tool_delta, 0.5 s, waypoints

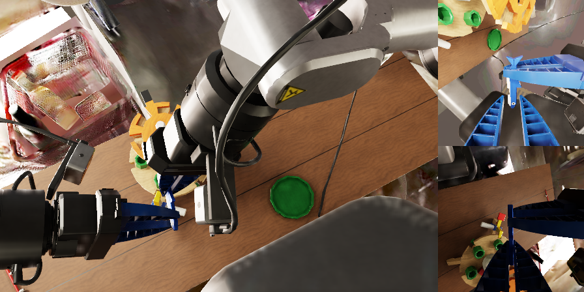R -73 524 141, -42 87 -26, -87 -47 -14, 5. L -71 514 88, 88 46 12, 41 -86 29, 24. Camera 878, 0 93 36, 100 0 0

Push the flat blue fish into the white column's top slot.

R500500500500499500495 L533492446506511501526
